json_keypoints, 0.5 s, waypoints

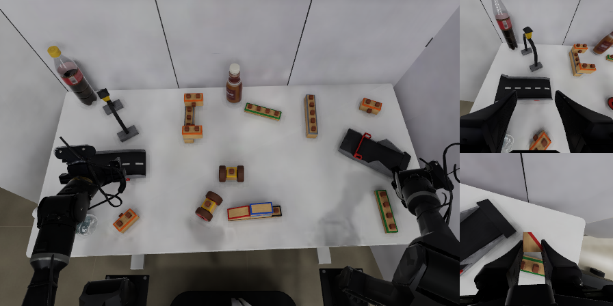R 236 -505 56, 13 -46 -88, -96 -27 0, 31. L 299 330 182, 73 6 -69, 8 -100 0, 68. Camera 2 13 852, 43 -1 -90, -2 -100 0
{"right": {"points": [220.1, -449.0, 161.8, 260.1, -497.6, 56.4, 211.0, -511.5, 56.6]}, "left": {"points": [212.4, 323.1, 263.8, 302.8, 286.6, 181.3, 296.1, 373.9, 181.7]}}

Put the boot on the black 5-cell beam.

{"right": {"points": [235.1, -363.5, 169.9, 286.9, -397.0, 65.0, 256.4, -421.9, 65.3]}, "left": {"points": [212.3, 323.1, 263.7, 302.7, 286.2, 181.2, 295.9, 374.1, 181.6]}}
